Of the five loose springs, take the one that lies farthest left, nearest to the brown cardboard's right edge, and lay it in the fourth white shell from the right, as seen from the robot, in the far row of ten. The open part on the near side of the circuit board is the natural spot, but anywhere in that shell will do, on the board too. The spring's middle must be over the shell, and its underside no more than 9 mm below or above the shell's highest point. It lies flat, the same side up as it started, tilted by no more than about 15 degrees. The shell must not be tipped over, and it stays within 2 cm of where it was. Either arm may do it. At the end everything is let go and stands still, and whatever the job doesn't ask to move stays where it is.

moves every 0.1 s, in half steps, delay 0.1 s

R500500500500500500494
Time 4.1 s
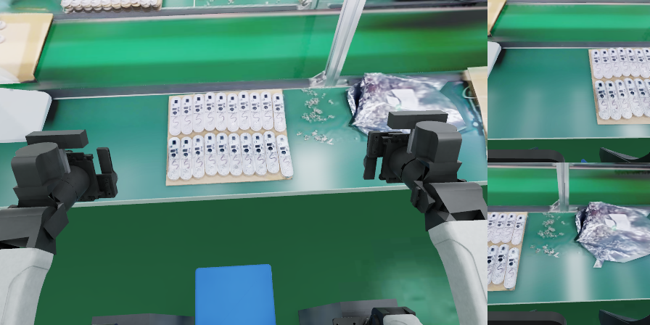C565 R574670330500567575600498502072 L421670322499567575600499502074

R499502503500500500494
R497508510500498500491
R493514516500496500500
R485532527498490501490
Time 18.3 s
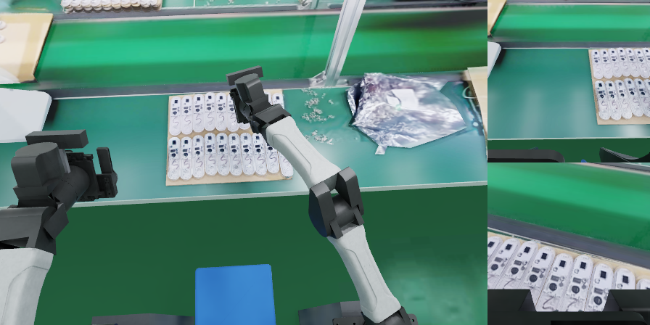C565 R498712393474561575595501532028 L421670322499566575600499502074

R511452463506500504508
R510466460
R508478465
R504484471503500501500
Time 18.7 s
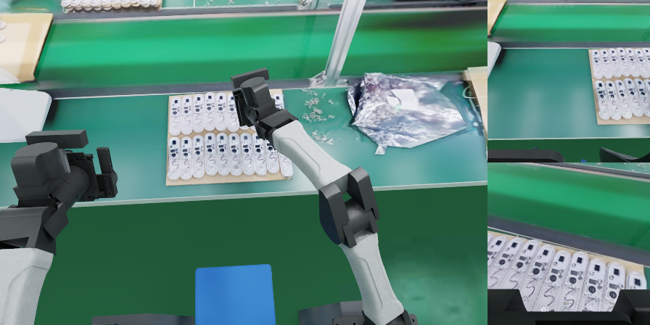C565 R501712388474561575595502532032 L421670322499566575600499502074

R497478482
R494470490
R490460495505498502500
R490456497508498503500
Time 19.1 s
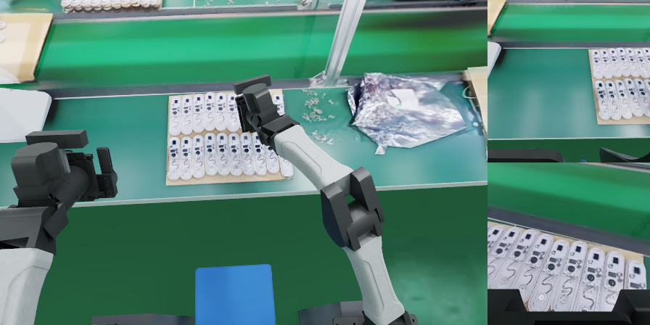C565 R502713386474562574595501532032 L421670322499566575600499502074

R490462497507498502500
R495474498
R499494498
R503508501
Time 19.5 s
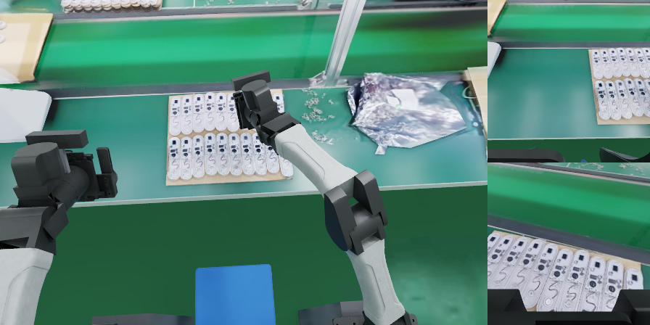C565 R500707386472559576594502533032 L421670322499566575600499502074

R503512501
R503512501
R503512501
R503512501
R503512501
R502510499
R503510501
R503510501
R503510501
R502510499
R500510500
R502510499
R500508500
R500508500
R500508500
R501508502
R501508502
R500506500
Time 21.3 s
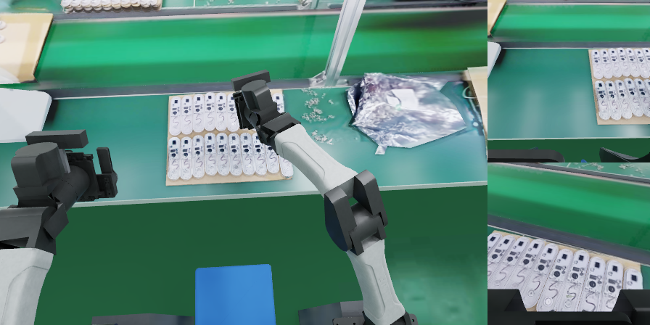C565 R501708386473559576594501533032 L421670322499566575600499502074

hold
R501496502
R501496502
R500496500
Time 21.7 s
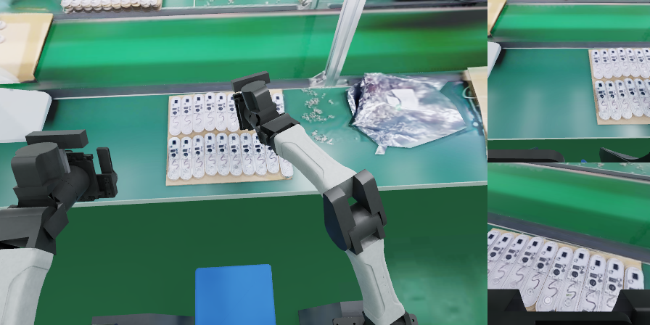C565 R501709386473560575594501533032 L421670322499566575600499502074

R498496501
R500496500
R501496502
R500496500
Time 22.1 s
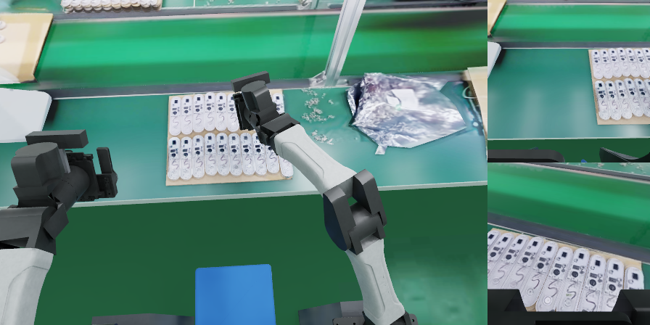C565 R501709386473560575594501533032 L421670322499566575600499502074

R498496501
R498496501
hold
hold
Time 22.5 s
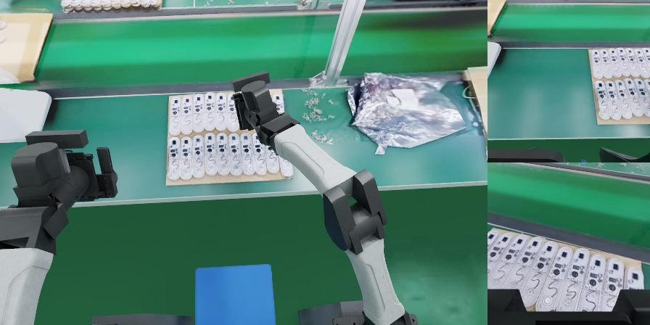C565 R501709386473560575594501533032 L421670322499566575600499502074

hold
hold
hold
hold
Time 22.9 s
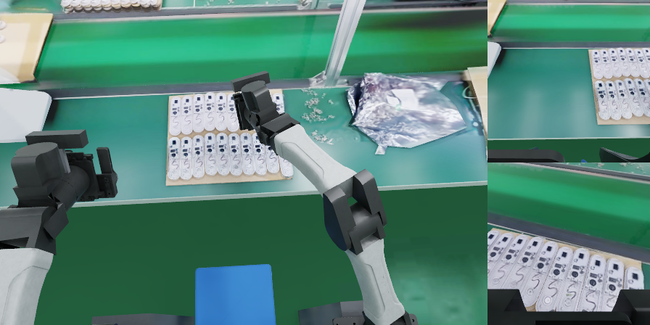C565 R501709386473560575594501533032 L421670322499566575600499502074

done
